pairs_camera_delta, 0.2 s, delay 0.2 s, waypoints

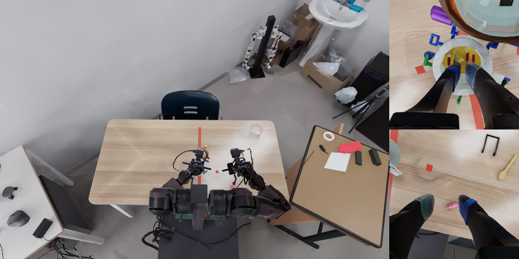R 218 207 1221, -10 11 99, 97 -20 12, 30. L 19 215 1325, 8 10 99, 97 22 -10, 6. Camera 1337, 0 -51 -86

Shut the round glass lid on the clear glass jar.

R: position x=+0 y=+0 z=+0 rotation rx=-0.1 ry=+0.0 rz=+0.0 grip=-1 | L: position x=+1 y=+1 z=+1 rotation rx=-0.2 ry=-0.1 rz=+0.1 grip=+6
